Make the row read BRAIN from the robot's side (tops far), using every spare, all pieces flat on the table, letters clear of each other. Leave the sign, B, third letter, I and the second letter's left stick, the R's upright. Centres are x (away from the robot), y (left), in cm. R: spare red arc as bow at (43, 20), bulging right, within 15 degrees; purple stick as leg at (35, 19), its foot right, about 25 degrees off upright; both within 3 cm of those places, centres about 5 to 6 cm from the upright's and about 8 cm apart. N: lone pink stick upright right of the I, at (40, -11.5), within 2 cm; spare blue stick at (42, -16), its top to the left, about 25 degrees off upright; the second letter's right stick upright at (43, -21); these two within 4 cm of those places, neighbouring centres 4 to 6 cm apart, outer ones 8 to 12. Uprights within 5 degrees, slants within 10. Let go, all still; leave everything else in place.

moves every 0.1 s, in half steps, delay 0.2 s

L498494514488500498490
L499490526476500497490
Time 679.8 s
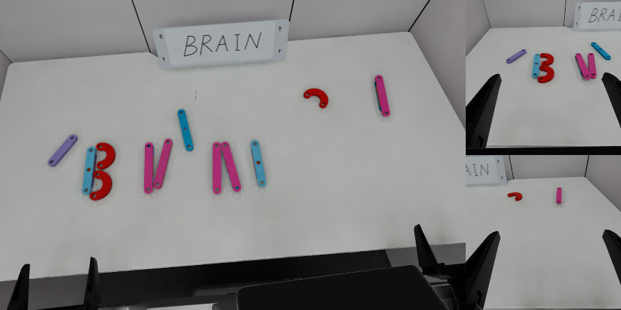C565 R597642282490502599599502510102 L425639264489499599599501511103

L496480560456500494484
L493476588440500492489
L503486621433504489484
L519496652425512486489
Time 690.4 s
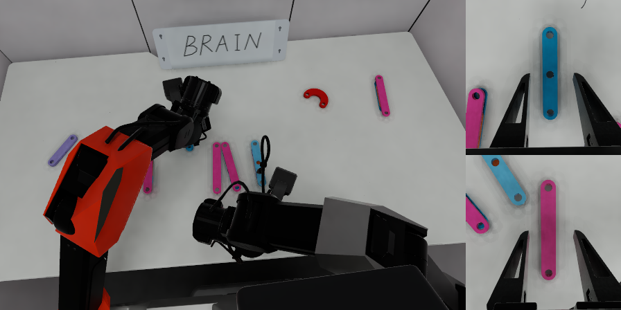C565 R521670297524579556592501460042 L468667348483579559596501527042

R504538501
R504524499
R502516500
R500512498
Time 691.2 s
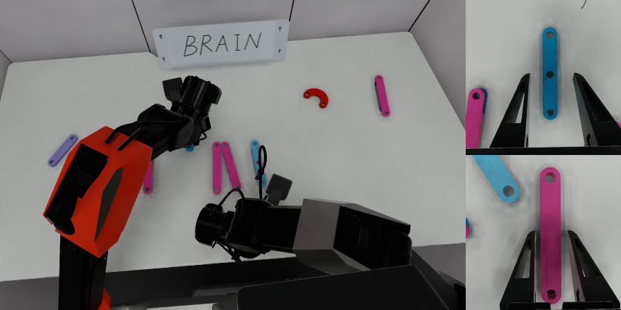C565 R521677298525578557591500460021 L468666348483579559596501527042

R501512496498500500489
R501512496498500500489
R501512496
R501512496
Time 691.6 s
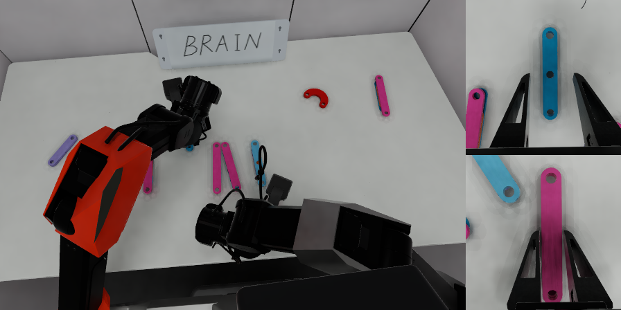C565 R521677298525578558592501460021 L468666348483579559596501527042

R501512496
R501512496
R494486499
R487460504
R487438506
R489426507
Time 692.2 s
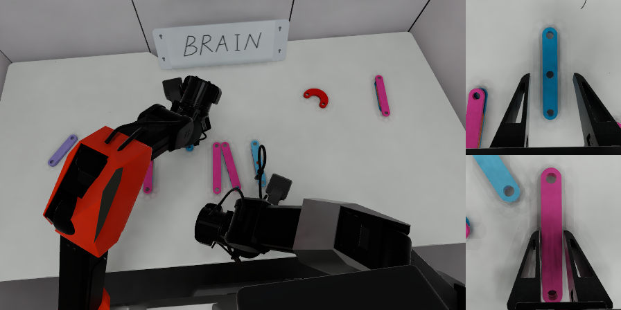C565 R520675298526578557591499460021 L468666348483579559596501527042

R519422529500494502490
R546422552500486502490
R579444579501480504490
R589466592503474506490
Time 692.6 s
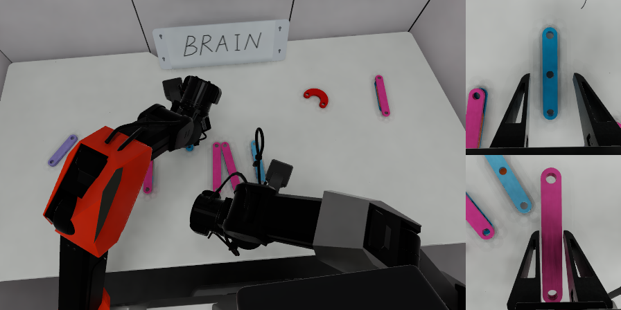C565 R523662303524579557594496466021 L468666348483579559596501527042

R598490597503474506490
R592502597501472506490
R592518597501472504490
R590528598503472504490
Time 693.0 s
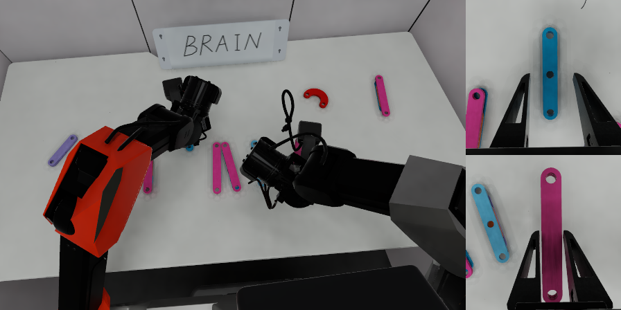C565 R539660322508580560599497490021 L468666348483579559596501527042

R582536583502480502490
R572540570500488502490
R544542546500490502490
R531546528500496500490
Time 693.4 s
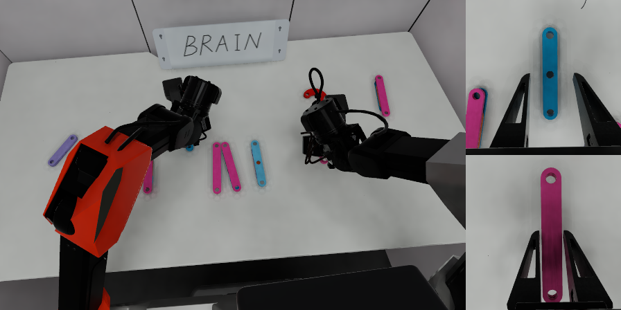C565 R553665340495579561600499509021 L468666348483579559596501527042

R515550510
R506552501
R502540496
R501526496
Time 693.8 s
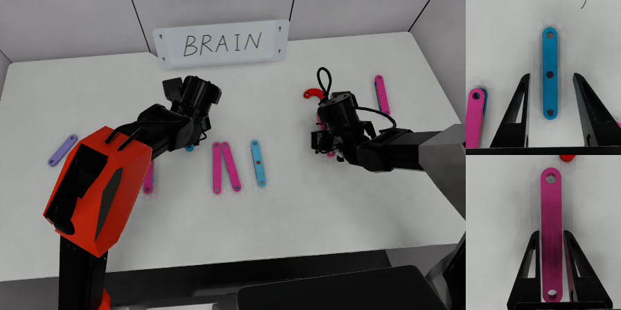C565 R557673344493578562599500511021 L468666348483579559596501527042

R498512498498498500521
R498506500498498500521
R500504500500500500514
hold
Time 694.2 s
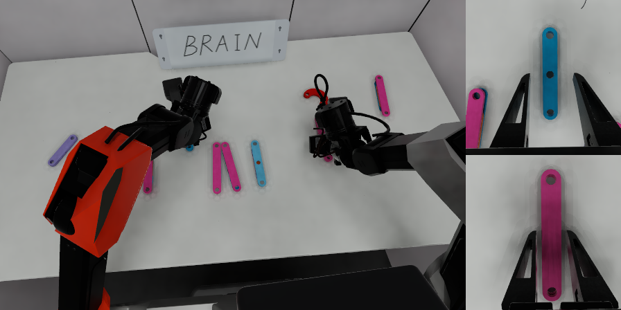C565 R557676343493579561599499511039 L468666348483579559596501527042

hold
hold
hold
hold
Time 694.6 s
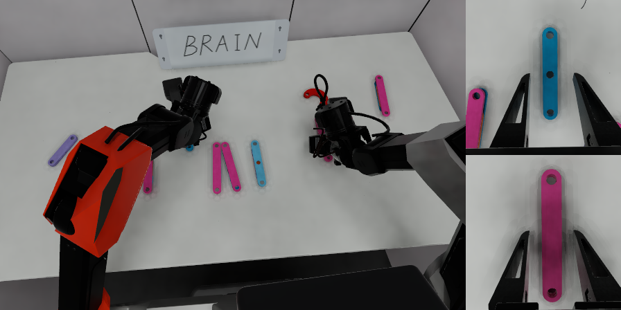C565 R557677343493579561599500511041 L468666348483579559596501527042

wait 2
R498484504 L500526502
R495468509 L498552502
R494446515 L497560496
R492428515 L497562494
R497434510 L499544496
R498444504 L499532496
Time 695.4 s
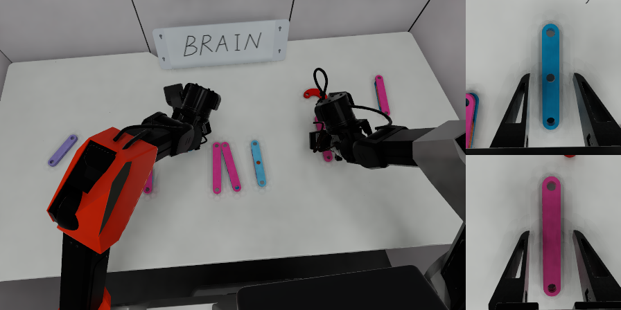C565 R556670344494580560599499511041 L468674348483578561596499527042

R500468500 L500522498
R500484502 L500516500
R500494500 L500512498498500500468
R500496500 L499512496496500499468
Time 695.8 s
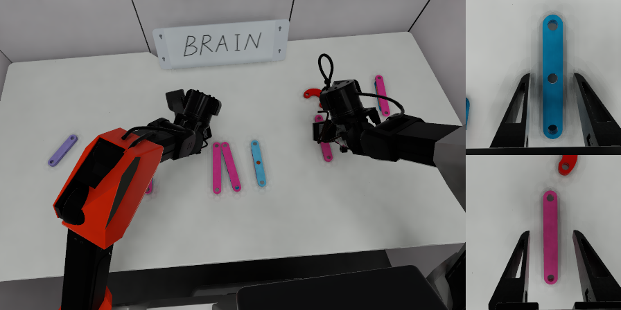C565 R556664345494579561599499511041 L468677348483578561596500527042

L499512496496502499482
L501510496498502500490
R500496500 L500500498498500500490
L502488498496500501490
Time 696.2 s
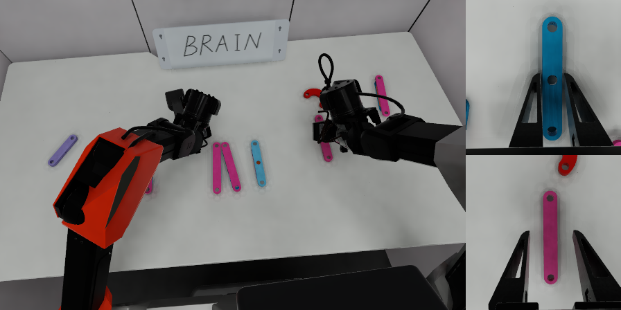C565 R556664345494579561599499511041 L468677349483578561596499528021

L502488500
L504492502
L504496502
L504496502
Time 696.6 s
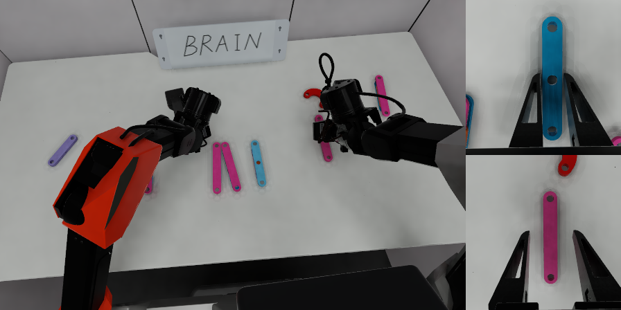C565 R556663345494579561599499511041 L467676348482579559596501528021

L504496502
L504496502
L504496502
hold
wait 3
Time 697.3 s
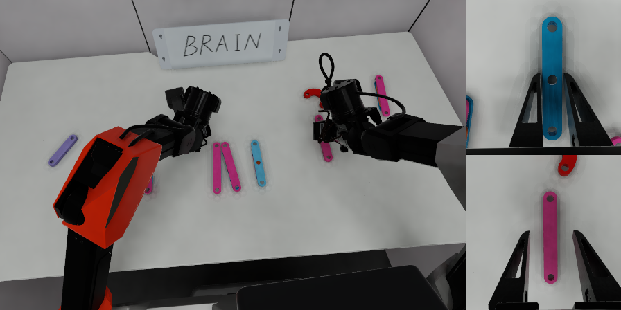C565 R556663345494579561599499511041 L468676348483579559596501528021

R518492514 L501480506
R539482527 L504460515
R572476554500508500500 L506436517
R594476569500512500500 L504426513
R612486583502514500500 L531430476502504498490
R620502584500514500500 L561436445504510497490
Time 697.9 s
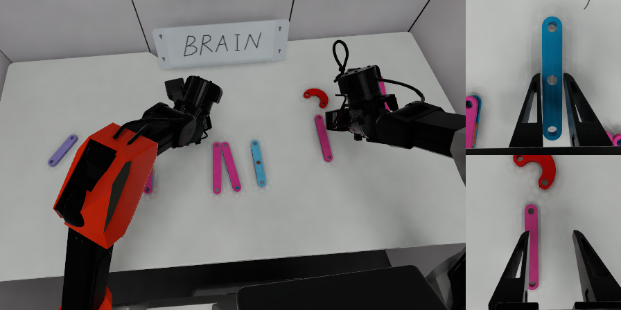C565 R568658354495579561600499509041 L468667350482580558596502527021

R619520582498514500500 L594456413502518498490
R613530581498514500500 L606476399502522500490
R591544564496510499500 L610494395502526500490
R570552549496506501500 L612502399502528500490
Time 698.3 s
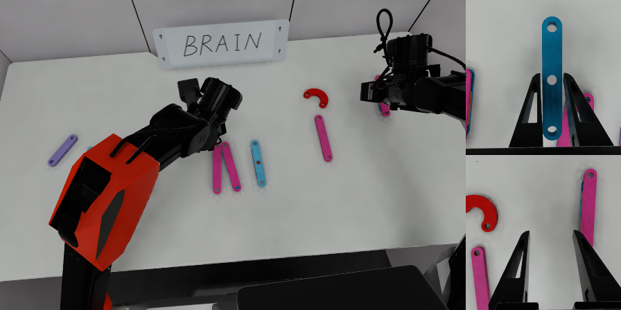C565 R592659372500578563600499501041 L485660334489579560599500517021

R539548527 L611504405502526500490
R520538515 L611508405502526500490
R507522505 L609518405500528500490
R502512502 L609528405500526502490
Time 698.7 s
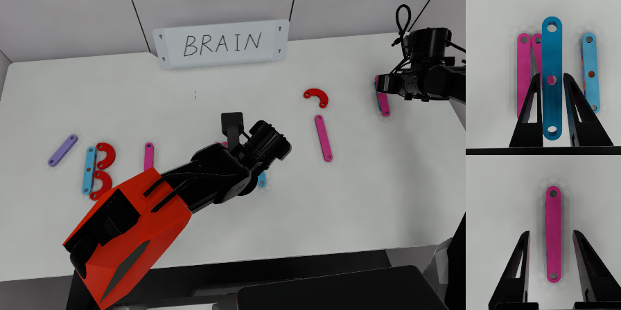C565 R599666376501579561600500498041 L504660319499578562600499502021

R500506500 L595540417500520502490
R500504500 L584546426500518502490
R500504500 L557548451499512504490
L538546469500506502490
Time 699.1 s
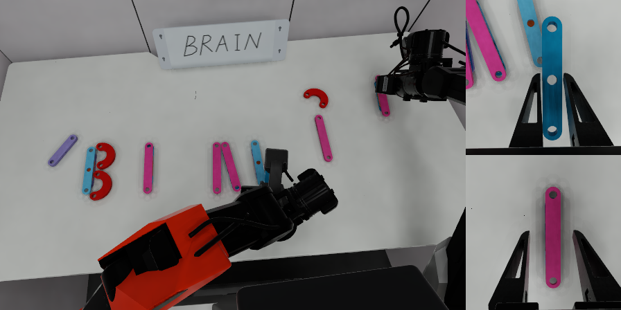C565 R599666377501579561600500499041 L522665303508579561599500488021

L518548486
L505550495
L497540496
L496526498
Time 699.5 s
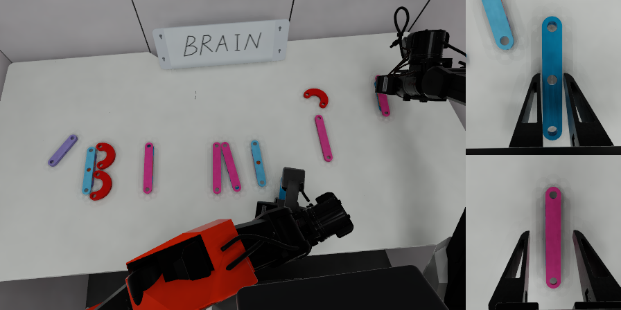C565 R599666377501579561600500499041 L528673299510579561599499485021

L498510498500500502522
L500504498500500500522
L500504500502500500514
hold
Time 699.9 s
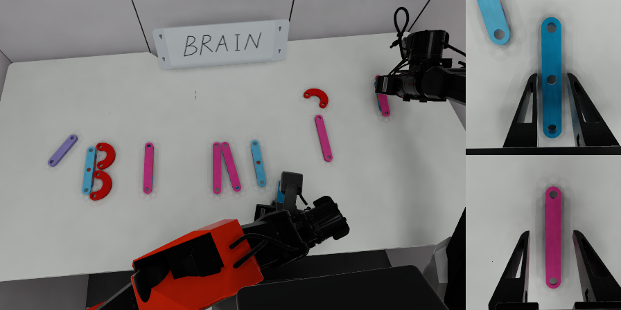C565 R599667377501579561600500499041 L528676299509579561599500485040

L498504498
L498502498
hold
hold
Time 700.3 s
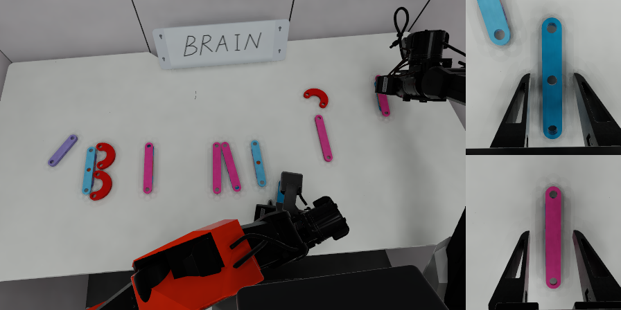C565 R599667377501579561600500499041 L527676299509579561599500485042

hold
R503510492 L506484503
R506520487500502500500 L509468507
R506532485 L515446508
R505536491 L513434508
R503540494 L507440505
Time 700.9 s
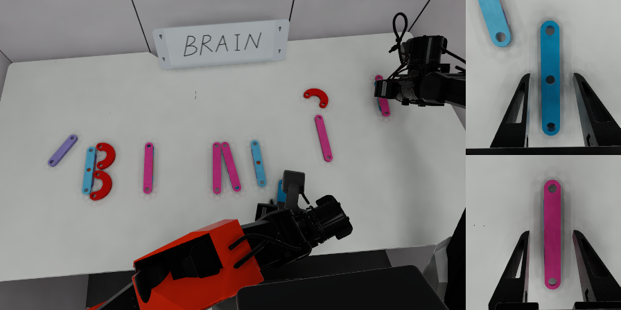C565 R600671375501579561600500499041 L528672299508579561599501485042

R501544496 L502450502
R501536496 L500468500
R501526496 L502482500
R500514498 L502490500
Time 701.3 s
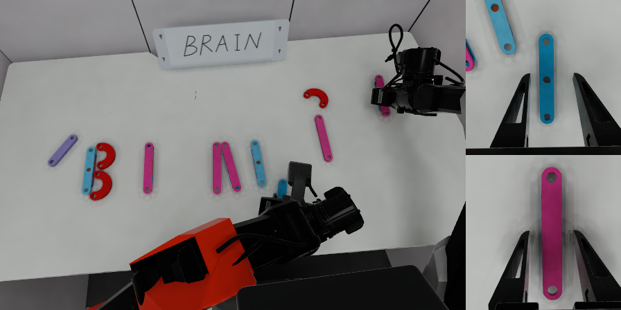C565 R600677375501579561600500498041 L529664300508579561599501485042

R500512498 L500492500
R501512496496500499468 L500494500
R501512496496500499468 L502494500
R501512494496500499482 L500494500
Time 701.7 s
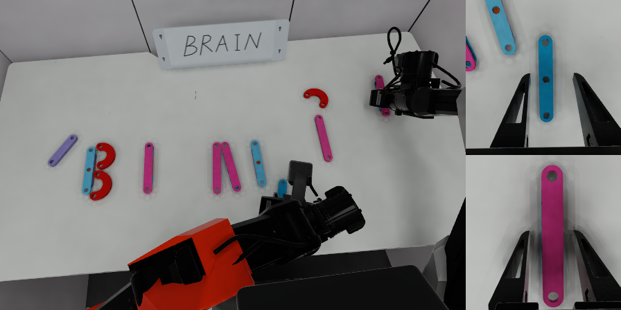C565 R600678375501578563600500498028 L529664300508579561599501485042

R501512494496500499489 L500496500
R501502496496502499489
R500490498496500499489
R500490498
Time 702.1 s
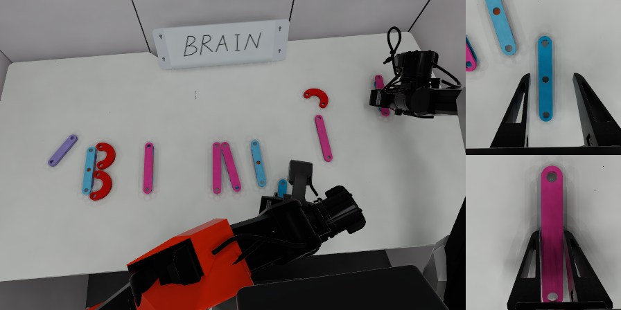C565 R600678376501578563600500498021 L529663300509579561599500485042

R500494500
R500494500
R500494502
R500494502
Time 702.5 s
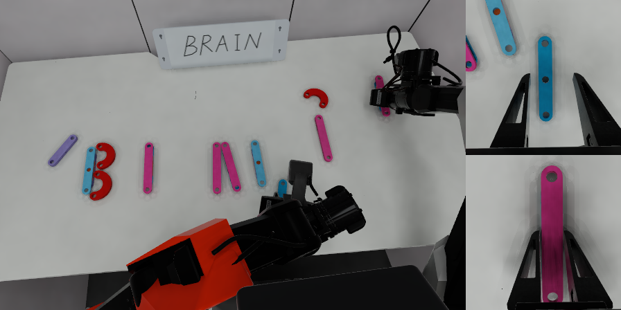C565 R600677375501579561600500499021 L529663300509579561599500485042

R500494500
R500494500
R500494502
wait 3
R501478508 L475478507
R500460516 L452456514500502500500
R502434518 L410452525500504498500
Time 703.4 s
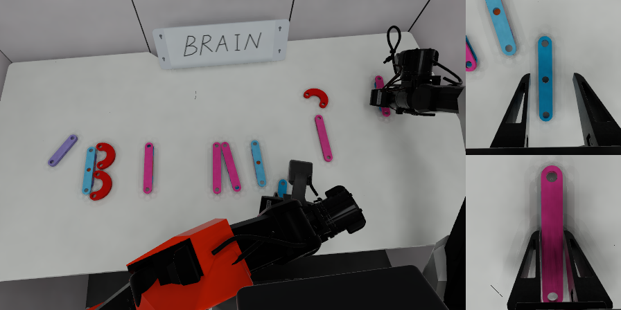C565 R600677375501580560600500499021 L528663299508579561599501485042

R500418516 L381458535501504496500
R469418488 L356470538501504496500
R436424462506498499490 L352472539503504494500
R401452435504492501490 L346480537503504494500
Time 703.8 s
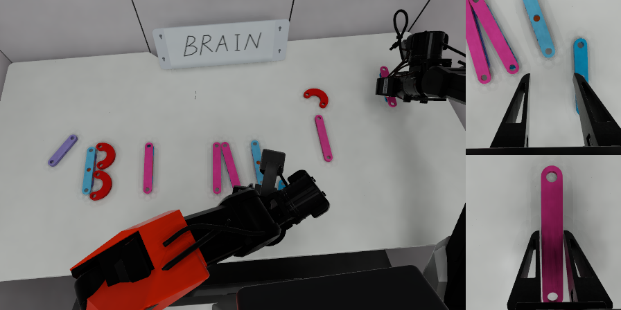C565 R600665376502580560600499497021 L509658304511580559598502479042

R389474425504492501490 L346484537503504494500
R387492425502492500490 L344490536502504496500
R384498429502490500490 L346494539502504496500
R386504433502490500490 L344500538502502496500
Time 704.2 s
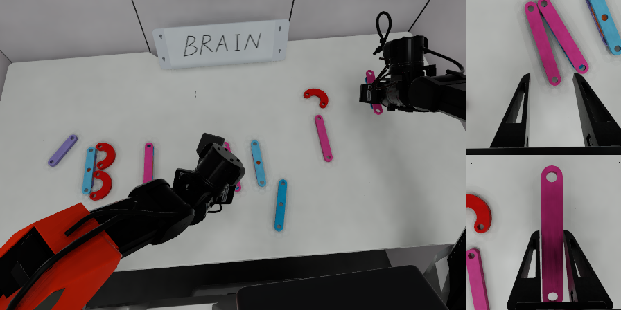C565 R580660362500580560600499501021 L481657311517580558595501470042

R386508433502488500490 L344504536502502498500
R386512433502488500490 L342504536502502500500
R386514433502490500490 L342504536500502500500
R389518435502490500490 L342506536500502500500
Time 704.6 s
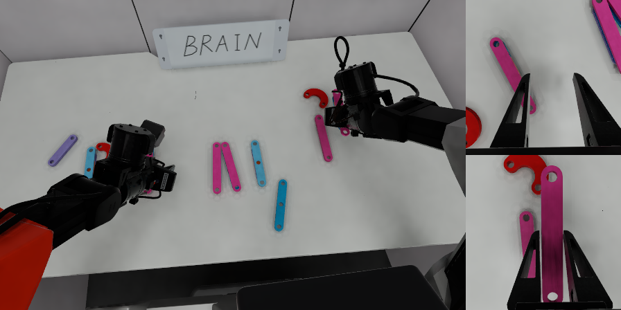C565 R559662349497580560600499506021 L454658318523579557592501461042

R393524438500490500490 L342508538498502498500
R414530449500492500490 L342518536496500498500
R431534459500494498490 L342524536496500499500
R459528477 L349532533496500499500
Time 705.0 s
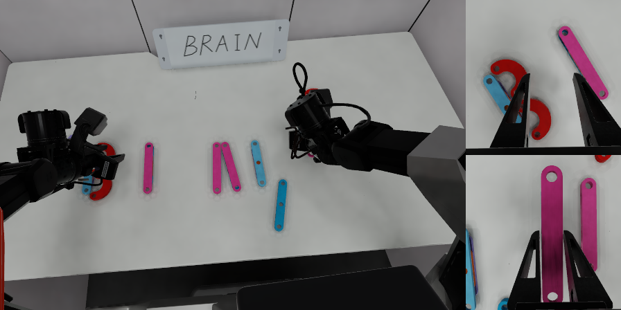C565 R539666337494579561599500511021 L425657325527578557589502455042

R475524487 L355536534494500497500
R488512496 L380542525494500497500
R496504499 L402546522494498497500
L440542510495500495500
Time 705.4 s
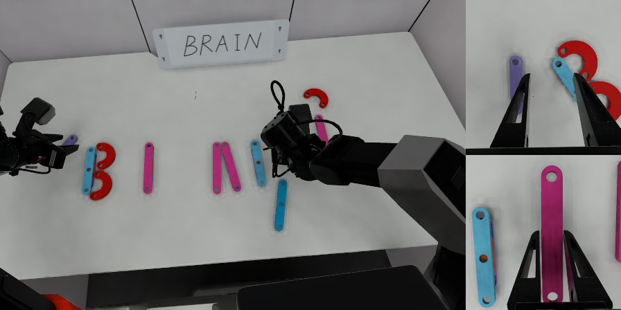C565 R534670334494579561599499512021 L399660331528578556588503452042

L463534507
L484524500
L492512499
L496504499
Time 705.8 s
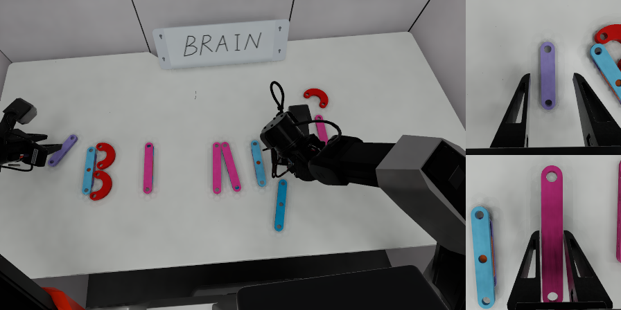C565 R534670334494579561599499511021 L391666333529579554588501452042

L494502499
L496502499
L496502499
hold
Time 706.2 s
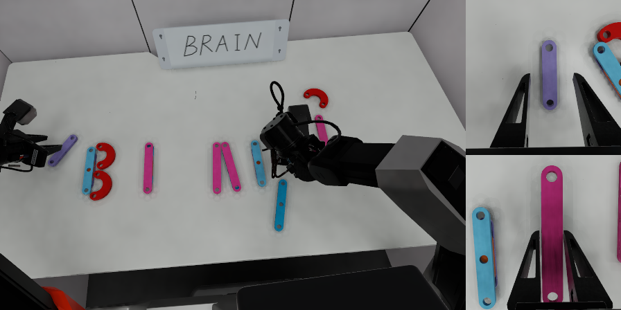C565 R533670334494579561599499511021 L391666333529579554588500452042

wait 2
R500520498
R502538498
R504540497
R502532496
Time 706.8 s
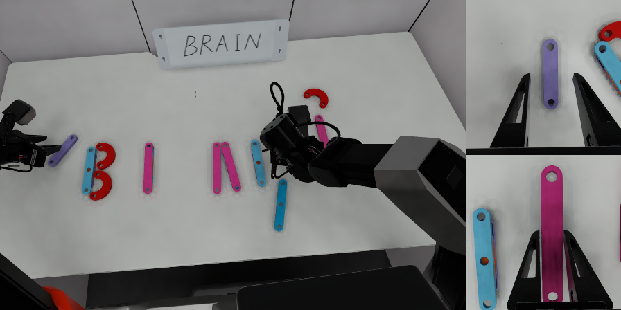C565 R533672334493578562599500511021 L391666333530579554588500452042

R500516500
R500508500
R500504500500498500521
R500502500500498500521
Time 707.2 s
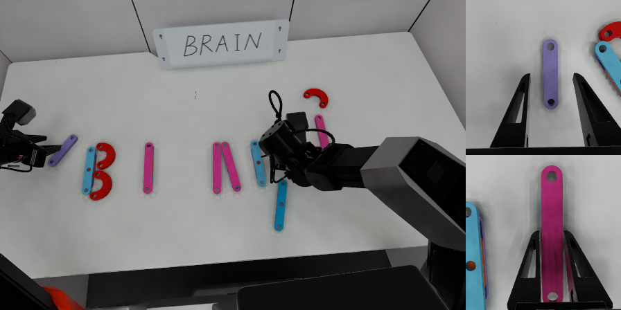C565 R533677333494579561599499511021 L391666333530579554588500452042

R502502500498500500514
hold
hold
hold
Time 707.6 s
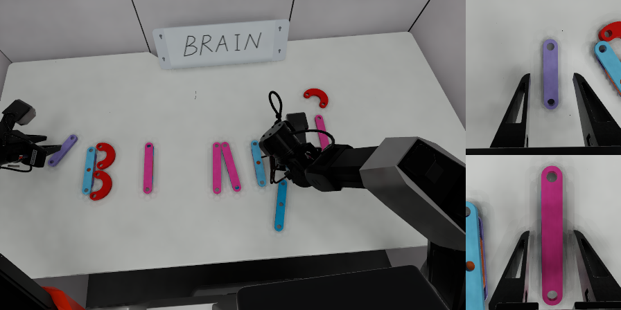C565 R533677333494579561599499512041 L391666333530579554588500452042

R495480505
R491460511
R490436513
R493420511
